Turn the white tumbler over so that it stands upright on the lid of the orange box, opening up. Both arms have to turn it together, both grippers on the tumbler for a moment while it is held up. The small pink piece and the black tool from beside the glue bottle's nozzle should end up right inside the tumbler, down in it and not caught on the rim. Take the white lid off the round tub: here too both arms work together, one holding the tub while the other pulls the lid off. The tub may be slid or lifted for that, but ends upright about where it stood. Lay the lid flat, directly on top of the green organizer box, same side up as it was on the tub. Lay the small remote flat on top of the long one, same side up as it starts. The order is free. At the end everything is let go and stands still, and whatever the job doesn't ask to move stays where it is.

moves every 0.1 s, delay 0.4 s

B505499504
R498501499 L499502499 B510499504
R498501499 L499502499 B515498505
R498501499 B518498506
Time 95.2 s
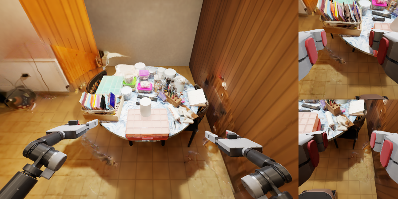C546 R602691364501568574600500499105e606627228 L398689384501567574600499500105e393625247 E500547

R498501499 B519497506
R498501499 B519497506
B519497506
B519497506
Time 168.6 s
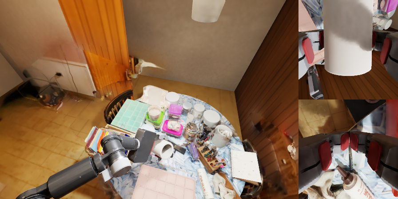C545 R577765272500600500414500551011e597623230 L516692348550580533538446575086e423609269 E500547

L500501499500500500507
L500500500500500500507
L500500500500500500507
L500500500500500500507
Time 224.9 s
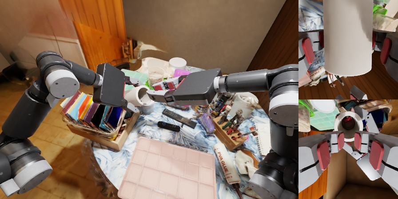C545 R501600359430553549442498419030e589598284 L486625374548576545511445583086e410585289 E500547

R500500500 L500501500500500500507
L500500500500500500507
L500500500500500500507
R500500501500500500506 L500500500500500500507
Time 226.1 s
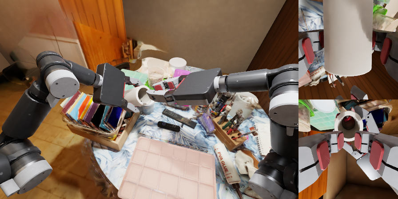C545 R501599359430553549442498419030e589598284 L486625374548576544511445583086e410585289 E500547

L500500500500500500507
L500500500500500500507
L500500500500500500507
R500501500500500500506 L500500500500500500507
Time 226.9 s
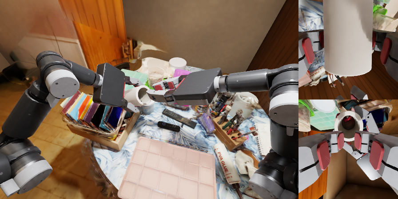C545 R501599359430553549442498419030e589598284 L486625374548576545511445582086e410585289 E500547

R532498484499496499540 L500500500500500500507
R536517489499492497521 L501500493498501498507
R537536494498489495500e527507491 L503499486496502496507
R539551498497488494500e526507489 L505498473493503492507
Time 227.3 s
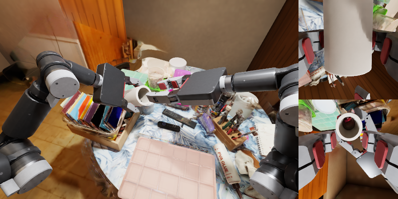C545 R506598356431554548442498418076e592597284 L486625374548576544511445583086e410585289 E500547

R536558499497486494500 L507497462490504489507e487512495
R536561500496486494500 L509497456488505488507e488513494
R536560500497486494500 L509497451486505486507
R534555501497488494500 L509496451486505485507
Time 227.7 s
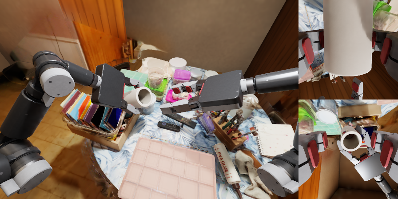C545 R521607352428558537455500411106e602598283 L487624369553575540510448585086e409586289 E500547

R531551500497488494500 L510497450486506486507
R522536500498491496500 L510497451486505486507
R514523500498495498500 L510496450486505485507
R507512500 L510498449486506486507
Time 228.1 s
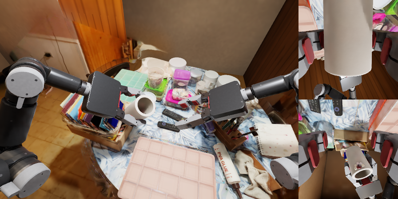C545 R536633351428567518476500403106e613596282 L492622349569569521509463592086e405593285 E500547

R502504500 L510497449486506486507
L509502457488505487507
L508507464489504489507
L505514476492502493507
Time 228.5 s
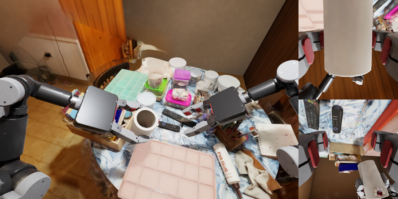C545 R544648351430571507487498401106e616589285 L496621327584554501511481598086e403602278 E500547

L502520486496501496507
L501519493498501499507
L500517498499500500507
L500511500500500500507
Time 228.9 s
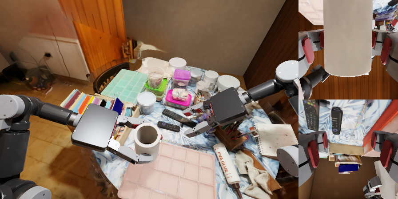C545 R545648351430571507487497401106e616589286 L500623309592538487516495599086e403610269 E500547

L500506499499500500507
L500502500500500500507
L500500500500500500507
L500500500500500500507
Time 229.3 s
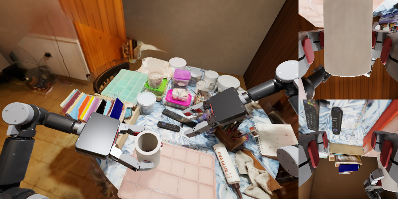C545 R545648351430571507487497401106e616589286 L501630307592535485517497599086e403613265 E500547

L500500500500500500507
L500500499500499500507
L500501499500499500507
L500503499499500500507
L500502500500500500507
L500502500500500500507
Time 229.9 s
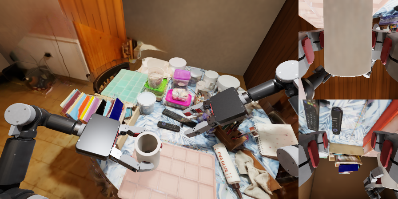C545 R545648351430571507487497401106e616589286 L500631307592535486516497599086e403613265 E500547

L500503500500500500507
L500500500500500500507
L500500500500500500507
L500501500500500500507
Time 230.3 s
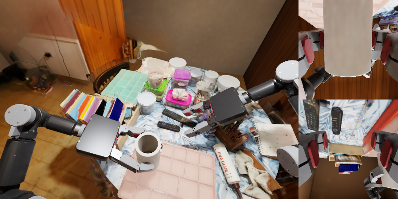C545 R545648351430571507487497401106e616589286 L501632307593535485517497599086e403613264 E500547

L500501500500500500507
L500500500500499500507
L500500500500499500507
L500501500500500500507
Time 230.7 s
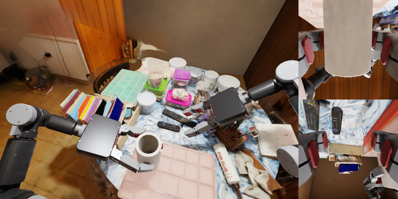C545 R545648351430571507487497401106e616589286 L501632306593535485517497598086e403613265 E500547

L500501500500500500507
L500500500500500500507
L500500500500500500507
L500500500500500500531
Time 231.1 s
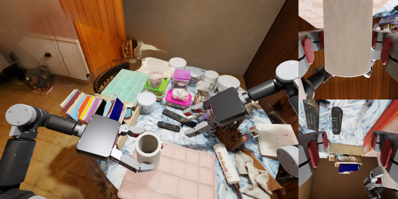C545 R545648351430571507487497401106e616589286 L501632307593535485517497599086e403613264 E500547

L500500500500500500531
L500500500500500500509
hold
hold
hold
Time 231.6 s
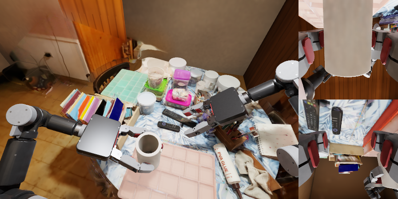C545 R545648351430571507487497401106e616589286 L501632307593534485517497599101e403613264 E500547

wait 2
L496498501
L493497501
L482494503
L473490505
L467485508
L463482508
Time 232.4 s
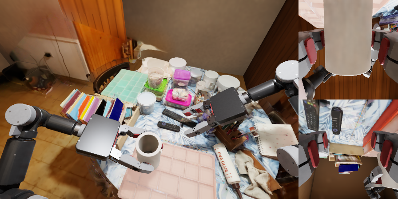C545 R545648351430571507487497401106e616589286 L500631307593535485517497599106e402613265 E500547

L471478518500497503500
L480476527501495506500
L492477541501492511500
L501479555501488515500
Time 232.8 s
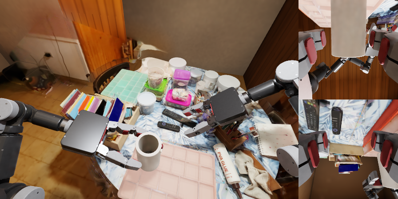C545 R545648351430571507487497401106e616589286 L488626308593534485517497598106e396610268 E500547

L505481560502487517500
L505484562502487518500
L505488548501491514500
L504491534501493510500
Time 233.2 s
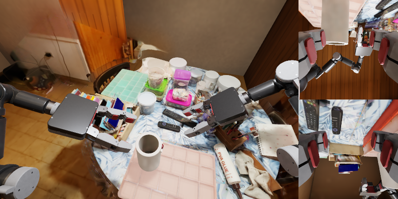C545 R545648351430571507487497401106e616589286 L481617323589546495506500600106e392600278 E500547

L502495519501496505500
L500497507
hold
Le505499500
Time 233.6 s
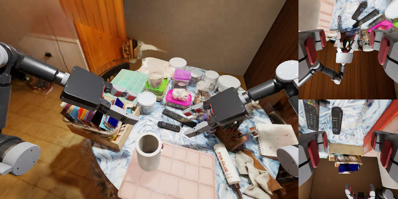C545 R545648351430571507487497401106e616589286 L482611346576565509489498599106e396583290 E500547

Le505499500
hold
hold
hold
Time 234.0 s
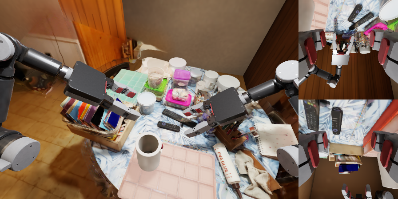C545 R545648351430571507487497401106e616589286 L482610349573567511487497599106e398579292 E500547

hold
B502504499
B504509498
B506513497
B508516497
B509516497
B509517496
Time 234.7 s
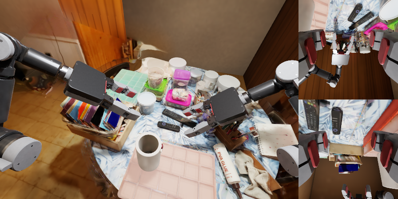C545 R545648351430571507487497401106e615589286 L482610349573567511487497599106e398579292 E500547

B509517496
B509517496
B509517496
B509516496
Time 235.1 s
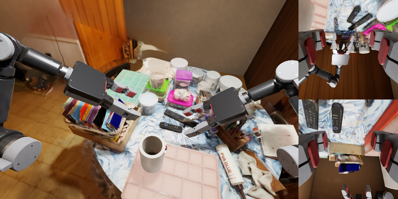C546 R544649355430571507487497401106e615589289 L482611353573567511487497599106e398580295 E500547

B509516496
B509516496
B509516496
B509517496
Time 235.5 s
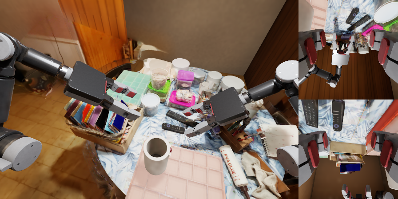C546 R547650354430571507488497401106e618590288 L485612352573567512487497599106e401581294 E500547

B509517496
B509517496
B509517496
B509516496
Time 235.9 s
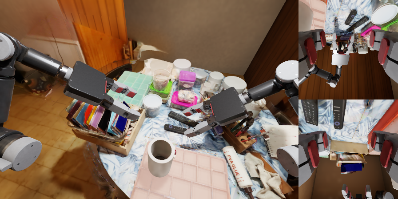C545 R546649355430571507487497401106e617590290 L484611353573567511487497599106e400580296 E500547

B509516496
B509516496
B509517496
B509517496
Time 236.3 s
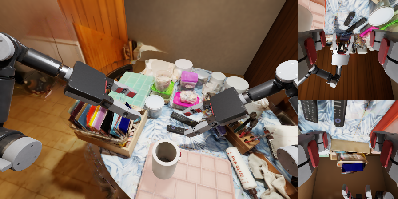C546 R543650356430571507488497401106e615590291 L481612354573567512487497599106e398581296 E500547

B509517496
B509517496
B509516496
B509516496
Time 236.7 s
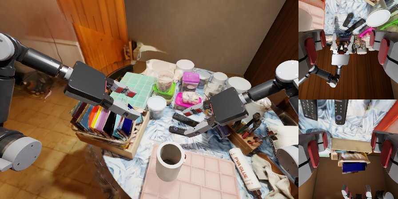C545 R544644357430571506489497401106e616585292 L482606354573567513486497599106e399576295 E500547

B509516496
B509516496
B509517496
B509517496
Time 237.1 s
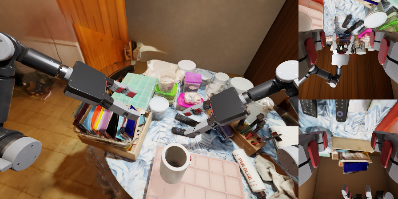C546 R546649355430571506489497401106e618589290 L484611352573567513486497599106e401580293 E500547

B509517496
B509517496
B509517496
B509517495
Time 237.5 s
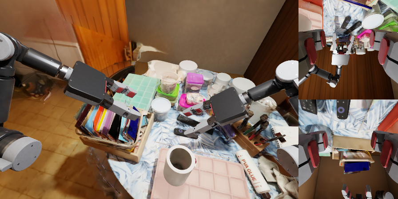C545 R546648355430571507488497401106e618588290 L484609353573567512487497599106e401579295 E500547

B509516495
B509516496
B509516496
B509516496
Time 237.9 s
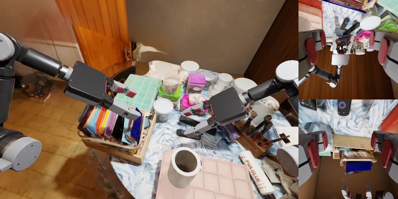C546 R549652355430571507488497401106e621593290 L487614353573567512487497599106e404583295 E500547

B509517496
B509517496
B509517496
B509517496
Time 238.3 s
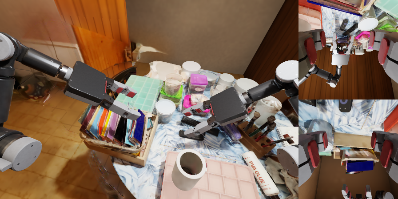C546 R546649354430571506489497401106e618590290 L484611351573567512486497599106e401581293 E500547

B509517496
B509517496
B509516496
B509516496
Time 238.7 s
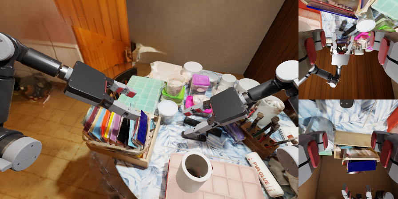C546 R547647351430571507488497401106e618588285 L484609348573567512487497599106e401579291 E500547

B510516493
B511515490
B512514487
B513514486
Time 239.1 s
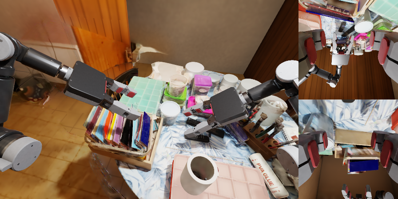C545 R546651354430571507487497401106e617591288 L484613352574567511488497599106e400582296 E500547

B513514485
B513514485
B514514485
B514513485
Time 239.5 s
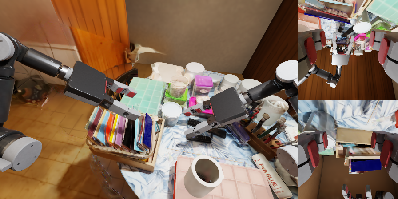C546 R546650355430571507488497401106e617591290 L483612353573567512487497599106e400581295 E500547

B514513485
B513513485
B513514485
B513514485
